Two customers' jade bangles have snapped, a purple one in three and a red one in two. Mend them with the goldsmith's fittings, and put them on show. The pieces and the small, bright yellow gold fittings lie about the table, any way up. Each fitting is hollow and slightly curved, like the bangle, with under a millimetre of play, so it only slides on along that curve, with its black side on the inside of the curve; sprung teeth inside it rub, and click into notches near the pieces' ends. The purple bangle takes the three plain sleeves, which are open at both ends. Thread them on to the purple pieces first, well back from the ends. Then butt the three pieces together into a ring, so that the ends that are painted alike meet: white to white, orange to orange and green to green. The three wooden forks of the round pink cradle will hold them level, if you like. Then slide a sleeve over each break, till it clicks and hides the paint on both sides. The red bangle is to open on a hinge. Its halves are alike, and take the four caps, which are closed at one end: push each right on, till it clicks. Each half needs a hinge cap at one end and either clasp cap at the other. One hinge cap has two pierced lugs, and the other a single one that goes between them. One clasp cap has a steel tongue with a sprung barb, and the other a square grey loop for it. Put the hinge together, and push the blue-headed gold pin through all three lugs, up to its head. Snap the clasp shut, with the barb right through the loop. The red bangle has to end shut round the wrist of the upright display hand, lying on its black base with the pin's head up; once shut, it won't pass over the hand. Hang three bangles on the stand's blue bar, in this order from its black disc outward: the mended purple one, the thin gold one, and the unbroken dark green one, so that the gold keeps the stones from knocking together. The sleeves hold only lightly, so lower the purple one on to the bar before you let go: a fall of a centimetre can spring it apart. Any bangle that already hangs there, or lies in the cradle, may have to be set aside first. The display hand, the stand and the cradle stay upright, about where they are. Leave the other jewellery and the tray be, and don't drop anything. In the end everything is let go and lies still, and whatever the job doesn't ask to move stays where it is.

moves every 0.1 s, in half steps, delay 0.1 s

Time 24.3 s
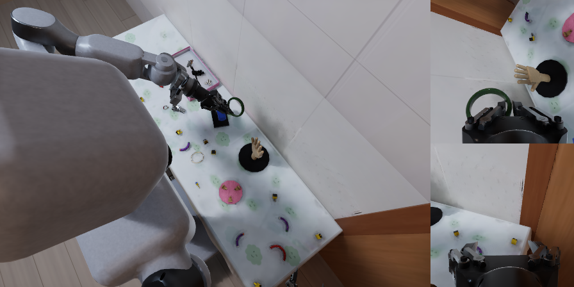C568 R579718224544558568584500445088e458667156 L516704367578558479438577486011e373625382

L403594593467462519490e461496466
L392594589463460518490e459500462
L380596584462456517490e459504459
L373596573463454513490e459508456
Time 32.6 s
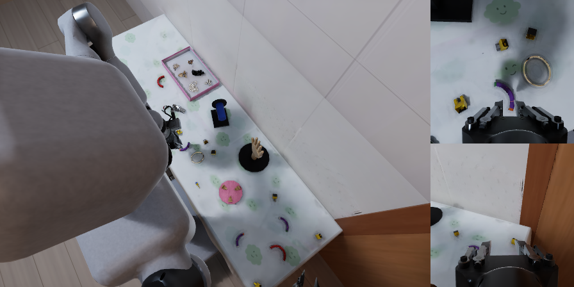C568 R579718224544558568584500445041e458667156 L462768354526596505520499402019e403629398

L495500496
L497500497
hold
hold
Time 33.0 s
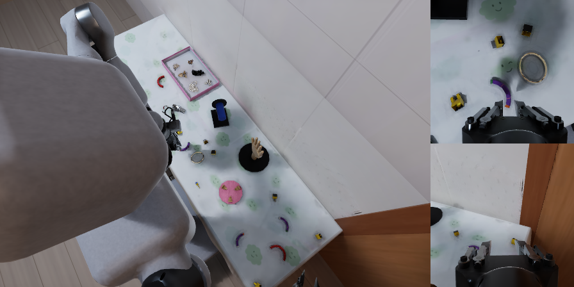C568 R579718224544558568584500445041e458668157 L462768354526596505520499402019e404629399

R508508497501504498500e500508503
R531532492503514497500e501526514
R556568490505526497500e506552529
R572598496508532497500e513574543
R577624509508536497500e521588558
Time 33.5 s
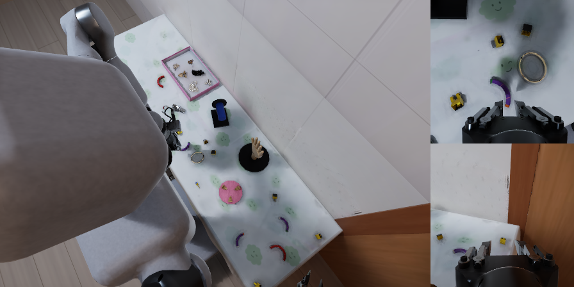C568 R590729223557554562574499432041e459677162 L462768353526596505520499402019e404629399

R576640531508538497500e528594569
R565642562508534499500e535592578
R555634590504528501500e543586582
R546614606503522500500e547574580
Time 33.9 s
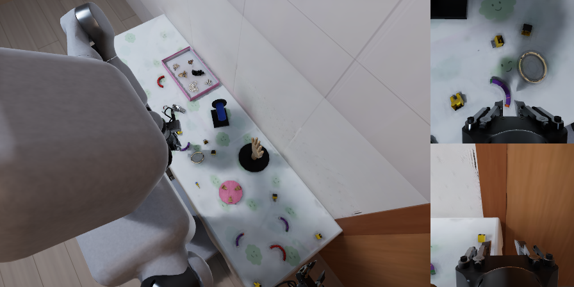C568 R605758232573551546554500416041e466694176 L462768353526596505520499402019e404629399

R535588610501516498500e543560572
R522562591500510497500e535542557
R511532560e522524535
R503514524e508510515
